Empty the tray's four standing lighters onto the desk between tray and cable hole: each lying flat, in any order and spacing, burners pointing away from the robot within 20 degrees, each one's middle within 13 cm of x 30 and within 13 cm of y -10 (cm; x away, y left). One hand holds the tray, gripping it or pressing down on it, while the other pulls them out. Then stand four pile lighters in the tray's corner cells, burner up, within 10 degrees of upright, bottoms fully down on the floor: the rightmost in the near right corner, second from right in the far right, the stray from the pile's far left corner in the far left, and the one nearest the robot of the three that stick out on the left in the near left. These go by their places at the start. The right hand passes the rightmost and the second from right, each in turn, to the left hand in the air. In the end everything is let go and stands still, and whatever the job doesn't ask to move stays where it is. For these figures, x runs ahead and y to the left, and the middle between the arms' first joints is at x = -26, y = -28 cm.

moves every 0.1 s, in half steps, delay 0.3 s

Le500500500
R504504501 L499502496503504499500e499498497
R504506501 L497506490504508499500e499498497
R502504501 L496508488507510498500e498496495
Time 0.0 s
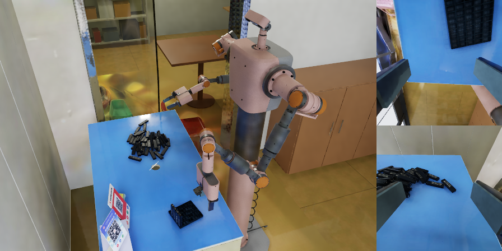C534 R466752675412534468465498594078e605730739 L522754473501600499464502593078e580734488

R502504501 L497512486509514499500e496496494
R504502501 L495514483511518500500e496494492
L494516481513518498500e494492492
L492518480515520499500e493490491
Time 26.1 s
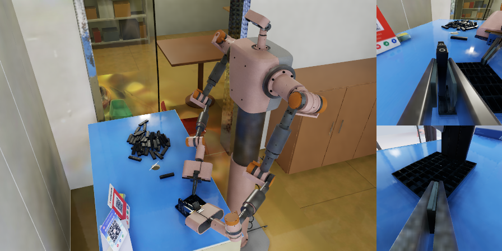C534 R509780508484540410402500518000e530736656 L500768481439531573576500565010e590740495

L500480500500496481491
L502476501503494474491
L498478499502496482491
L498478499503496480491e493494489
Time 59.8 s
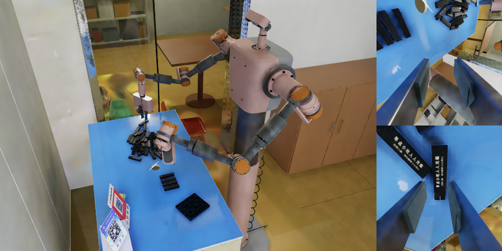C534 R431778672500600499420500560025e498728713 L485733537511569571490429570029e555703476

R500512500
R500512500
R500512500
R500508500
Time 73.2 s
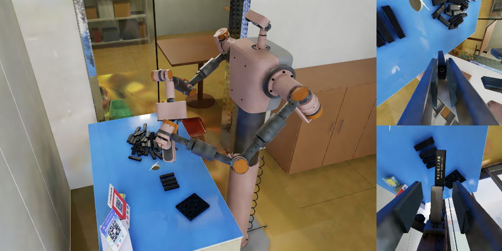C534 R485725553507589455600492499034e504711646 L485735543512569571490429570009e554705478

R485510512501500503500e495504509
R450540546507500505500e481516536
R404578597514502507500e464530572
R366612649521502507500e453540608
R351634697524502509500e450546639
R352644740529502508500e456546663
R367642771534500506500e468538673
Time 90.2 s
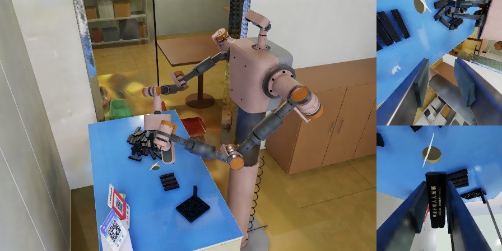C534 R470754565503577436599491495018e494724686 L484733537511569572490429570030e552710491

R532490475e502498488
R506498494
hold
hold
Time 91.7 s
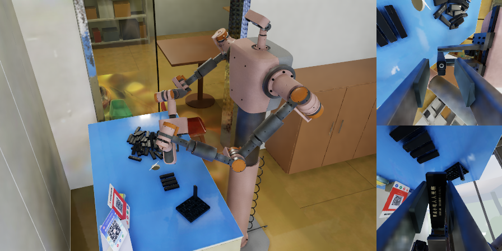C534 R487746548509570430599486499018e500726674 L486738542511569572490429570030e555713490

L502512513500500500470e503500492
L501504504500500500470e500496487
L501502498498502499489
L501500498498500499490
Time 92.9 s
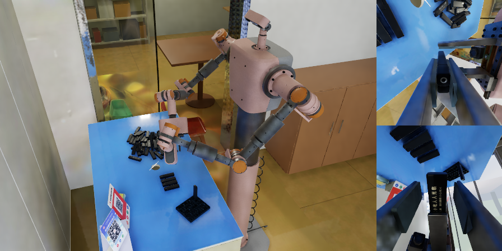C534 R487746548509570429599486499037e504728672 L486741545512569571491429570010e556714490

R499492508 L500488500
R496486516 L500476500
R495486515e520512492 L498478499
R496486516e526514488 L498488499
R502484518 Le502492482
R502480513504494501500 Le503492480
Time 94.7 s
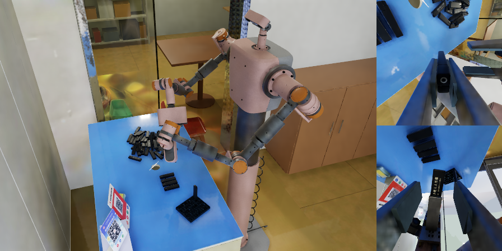C534 R486734556511578438599496512037e501723665 L486738545512569571490429570010e555712486

R501492503503496503500
R499492502
R500494500501496503500 Le502494488
R500494500 Le502494488
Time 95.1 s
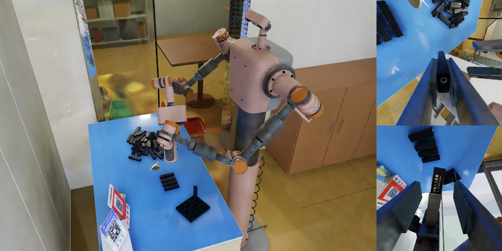C534 R486733556511579440599497514037e501721664 L486738545512569571490429570010e555711485

R500494500501498503500
R499494502
R499496502502498501500e504498489
R501496503502496501500e506498489
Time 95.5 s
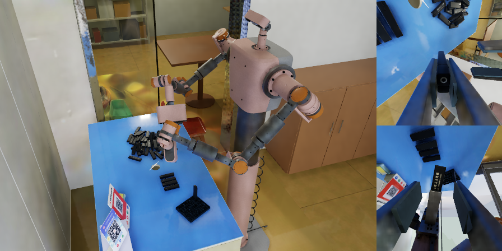C534 R486731556511580440599498516037e500720663 L486738545511569571491429570010e555711484

R503494499
R500494500501498503500
R499496502
R499494502501498503500
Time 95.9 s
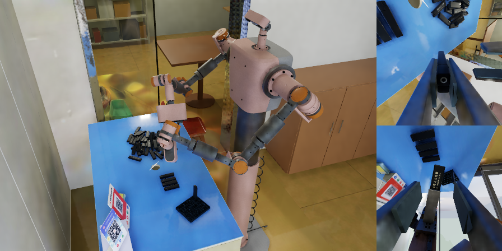C534 R486731557512580442598499518037e500719662 L486738545511569571491429570010e555711484

R500496500
R500496500502498501500
R500496500497470520500
R500498500493444538500 Le501496490
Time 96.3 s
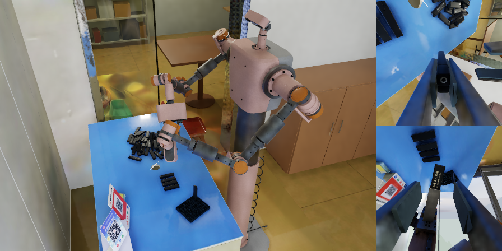C534 R486730557511581442598500519037e499718662 L486738545511569571491429570010e555711484

R499500502493440544500 Le501494490
R497502501493440544500
R497502501491438543500
R500500500491438543500
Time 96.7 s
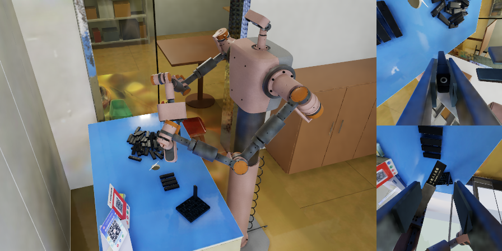C534 R486729557511581443584523549037e496716663 L486738545511569571491429570010e555710483

R499500502496466524500
R497500501501492504500
hold
hold
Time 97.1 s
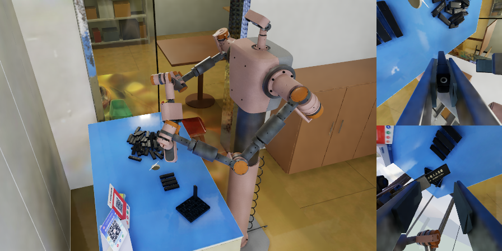C534 R486729557511581443550545574037e492714666 L486738545511569571491429570010e556710483

hold
R491514497502500505500e501500498
R460552492511498517500e502494488
R422600493523494530500e502488477
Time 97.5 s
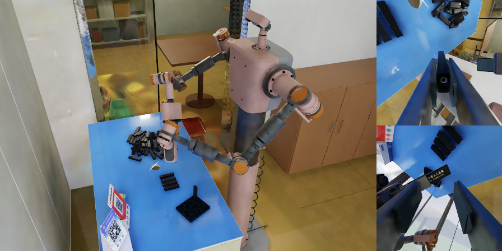C534 R486729557512581443550545574037e491713666 L486738545511569571491429570010e556710483

R390638505536488541500e503482467
R364656530548484551500e505480462
R347650558555480554500e506478460
R344626580560478553500e505476462
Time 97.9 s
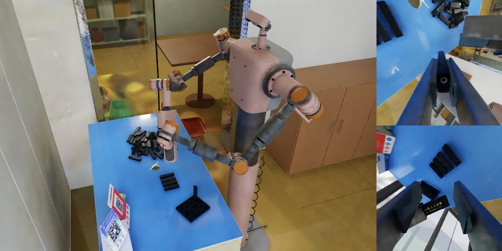C534 R471747557497590456537542583037e492711663 L486738545511569571491429570010e556710483

R355592590558478546500e506478466
R383556583549480537500e505484474
R427528555531490522500e503490486
R471508521512496508500e500496494
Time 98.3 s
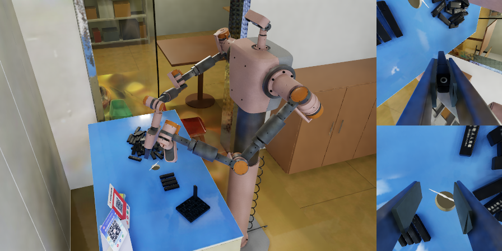C534 R440773571466594491510513599037e493707656 L486738545511569571491429570010e556710483

R494500504
hold
hold
hold
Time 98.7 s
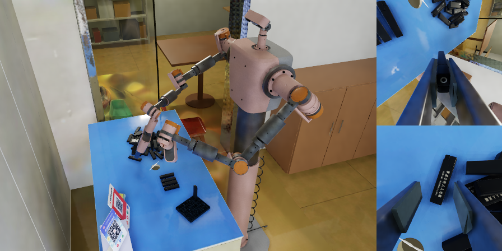C534 R431777578457591501504500600037e493705653 L486738545511569571491429570010e556710483

L501510492497502503490e503504497
L500536470487506512490e515510488
L501566439472510526490e528518474
L505588410459518536490e543526464
L508596388449526541490e553528458
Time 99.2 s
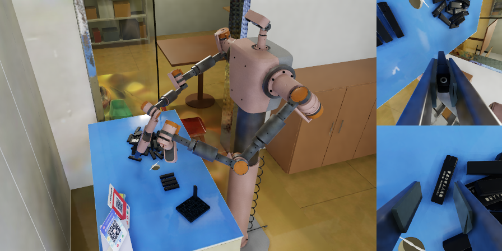C534 R431776578457590501504500600037e493705653 L486740543510572569495432573010e557711481

L512592377442532543491e562528452
L514578371437540545491e569526450
L516560378438548543490e571524451
L519538394442550537491e569520457
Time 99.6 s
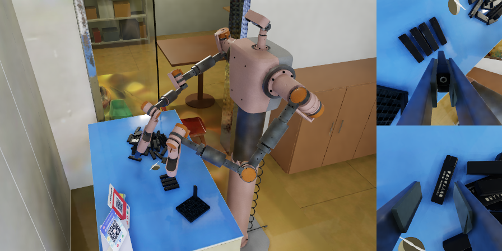C534 R431776578457590501504500600037e493705653 L487759521495592539526463589010e567716474

L518518415447546530491e563514461
L516504438455540524491e555508466
L513498458466532518490e543506475
L511498476481520510490e527504484
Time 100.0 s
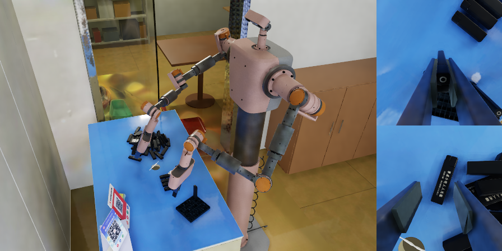C534 R431776578457590501504500600037e493705653 L489767499475597503560513579010e579720465

L505500491492508504490e513502492
hold
hold
hold
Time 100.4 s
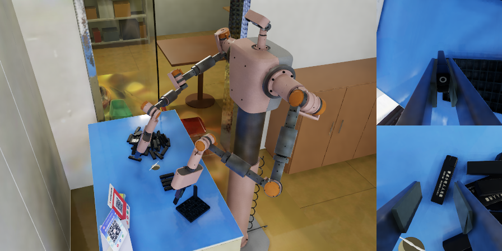C534 R431776578457590501504500600037e493705653 L491767493467594493570530565010e585721462

hold
L502502501
L502504501500498500490
L503506499
L503506499501498498490
L503506499499496497490
L503504499
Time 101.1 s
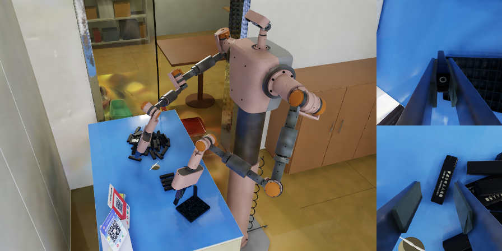C534 R431776578457590501504500600037e493705653 L492767493467594492570530565010e586721461

L502504501
L502504501
L501502498
L501502496
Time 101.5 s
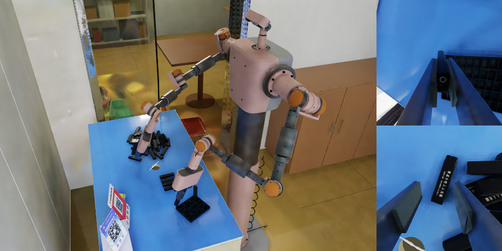C534 R431776578457590501504500600037e493705653 L492768492468594491569530566010e586721462

L501504496
L503504497
L503504497
L501502496
L501502496
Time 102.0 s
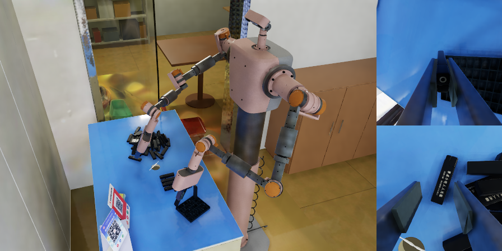C534 R431776578457590501504500600037e493705653 L492769492468594491569530566010e586721462

hold
hold
hold
hold
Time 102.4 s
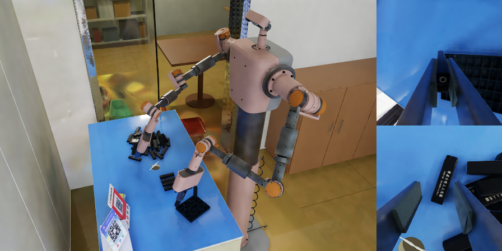C534 R431776578457590501504500600037e493705653 L493770491468594491569530566010e587721461

L501506498
L504512495
L506514496
L506512496
L507506498
L509502499
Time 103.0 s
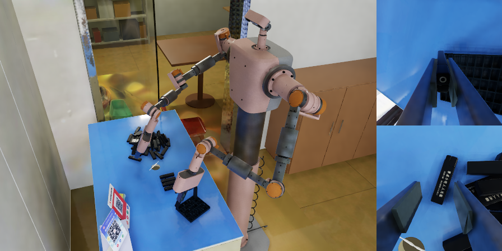C534 R431776578457590501504500600037e493705653 L493771491468594491569530566010e588722461

L507500498
L507500498
L509502499
L510502497
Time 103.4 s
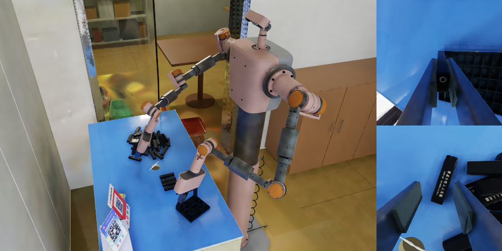C534 R431776578457590501504500600037e493705653 L494772491468594491569530566010e589722461

L503500499502500494490
L498500499505500487490
L494498500505500485490
L494498500505500487490
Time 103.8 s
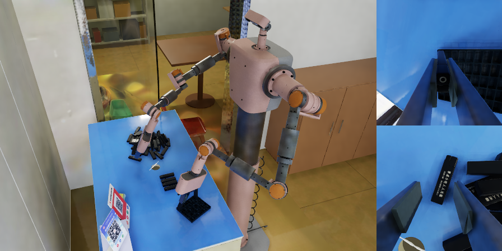C534 R431776578457590501504500600037e493705653 L496772490469595491569529566010e589722460

L496498501503500492490
L496500499501500490490
L496500499502500488490
L494498498503498486490
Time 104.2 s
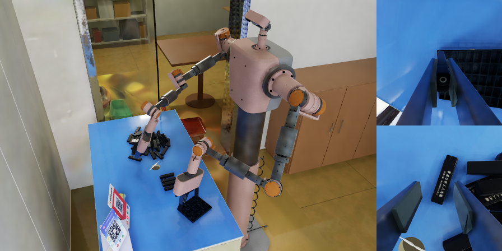C534 R431776578457590501504500600037e493705653 L495772490478597494572520567010e584719461

L494500498503498486490
L494500500504500489490
L496500501504500489490
L496500499502500488490
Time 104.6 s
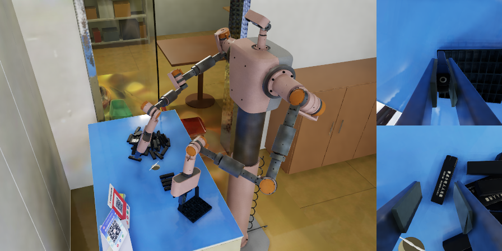C534 R431776578457590501504500600037e493705653 L495772489487599496573512567010e579717463

L496500499503500486490
L496500499503500486490
L496500499502498488490
L496500501502498494490
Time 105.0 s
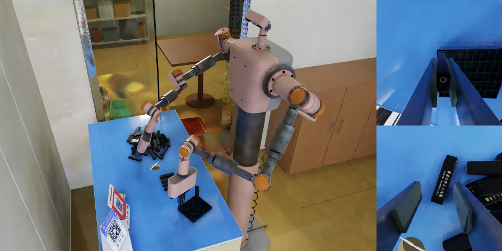C534 R431776578457590501504500600037e493705653 L494773489496600498574504567010e574715465

hold
hold
hold
hold
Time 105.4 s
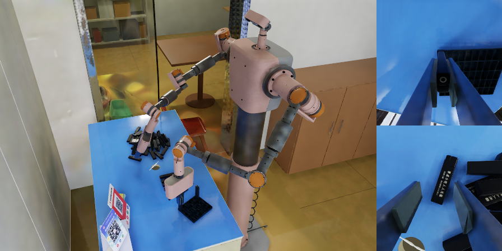C534 R431776578457590501504500600037e493705653 L494773489501600499574499568010e570713466

L502506501
L502514501
L502512501500502500520
L502506501498502499520
L500502500498500499510
hold
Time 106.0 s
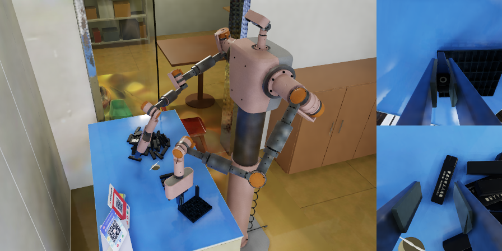C534 R431776578457590501504500600037e493705653 L494774489501600500574499567019e570713466

hold
hold
L501488496
L500476494
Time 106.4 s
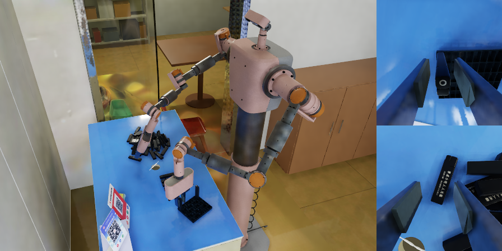C534 R431776578457590501504500600037e493705653 L494774489501600499574499567029e570713466

L498478495
L497480501504494499500
L500480506508490496500
L499476504511488493500
L499476502514484490500
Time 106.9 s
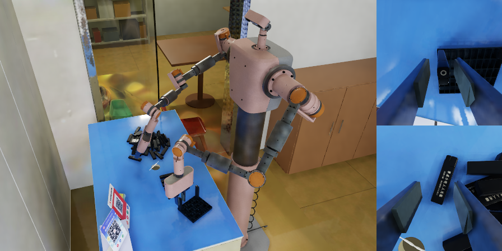C534 R431776578457590501504500600037e493705653 L494771489502600500573498568029e569712466

L499476502514482490500
L497476501514484490500
L499476502514484490500
L499474502513482492500
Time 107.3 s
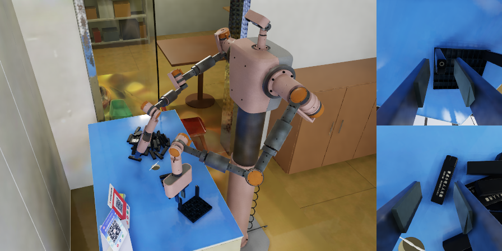C534 R431776578457590501504500600037e493705653 L494766489507599509565488575029e567710466

L499474502513482492500
L500476500516482491500
L498486499510490495500
L498494499
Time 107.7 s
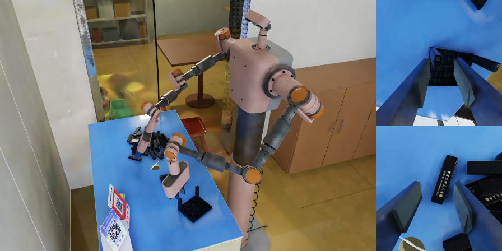C534 R431776578457590501504500600037e493705653 L494761490512597520554477581029e565708467

hold
hold
L496496511503496499500e495502509
L483480543510484497500e484506526
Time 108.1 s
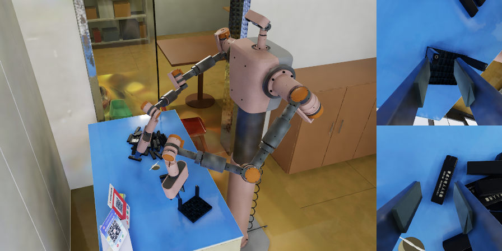C534 R431776578457590501504500600037e493705653 L494759490513596525550472582029e563707468

L471460581521472495500e471512551
L464442612531462492500e463518574
L463430631537458486500e459518590
L470424638540458478500e458514600
L479424635541462474500e462510601
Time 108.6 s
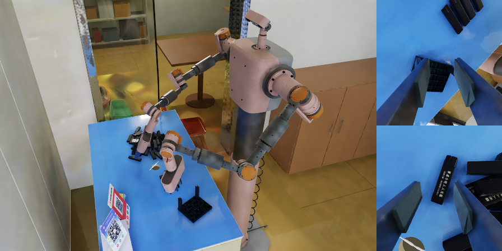C534 R431776578457590501504500600037e493705653 L489752504511591539531460586029e559709477

L487432619539470476500e471508594
L494446593529478479500e479504575
L498466559518488485500e488500547
L500484523508496494500e495500519
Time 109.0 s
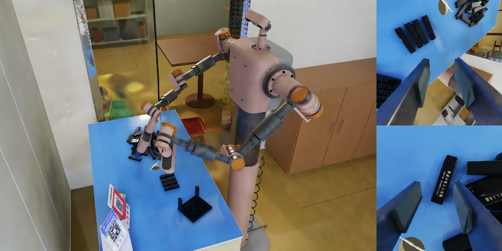C534 R431776578457590501504500600037e493705653 L485737530511575565498435576029e552711493

L501496504
hold
hold
hold
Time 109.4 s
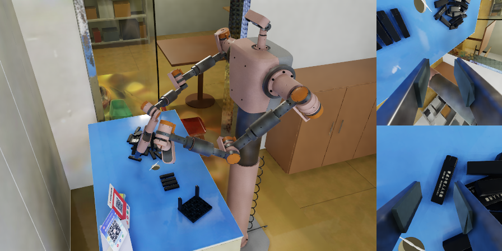C534 R431776578457590501504500600037e493706653 L485733538512569572490429570029e550711501

R501510503
R502518505
R502518505
R502516505501498498500e520522497
R501512504e523522495
R506514500
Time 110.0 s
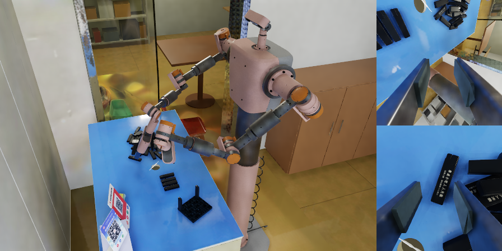C534 R431778578457590501504501600037e494707653 L485733538512569572490429570029e550711501

R505514498
R503512499
R501508498
hold
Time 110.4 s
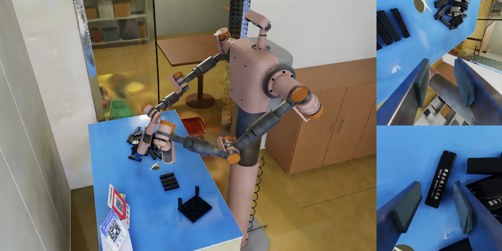C534 R431781579458591501503500600037e497709653 L485733538512569572490429570029e550711501

hold
hold
hold
R497498497
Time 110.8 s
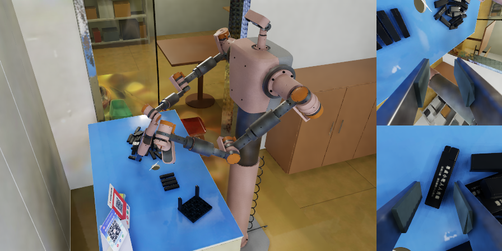C534 R431782579458591501503500600037e497710652 L485733538512569572490429570029e550711501

R496494494497500501500
R498506499500498500500
R501518503
R501518503
R499512502
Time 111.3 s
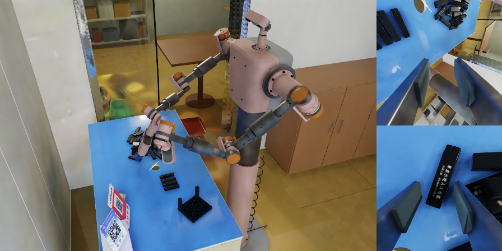C534 R431782578457591500502501600037e497710652 L485733538512569572490429570029e550711501

R499506502500500500463e510508497
R502502501500500500463e510506497
R503502499500502500482
R500502500500500500483
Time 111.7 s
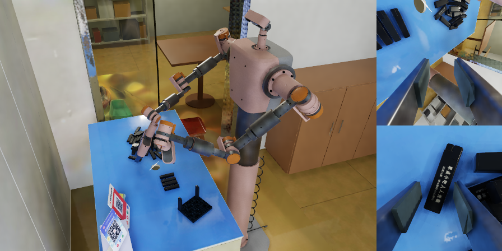C534 R430784579457590501502500600019e498710652 L485733538512569572490429570029e550711501

R500500500500500500483
R500500500500500500483
R501486498
R498470499498502499490
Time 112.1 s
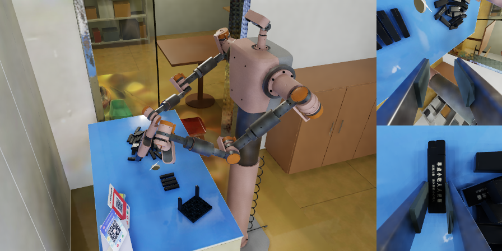C534 R431785579457590501502500600018e499711652 L485733538512569572490429570029e550711501

R500470500495494502490
R502476501492486506490
R501488503515448505490
R499500504541414504490
R499502502547406504490
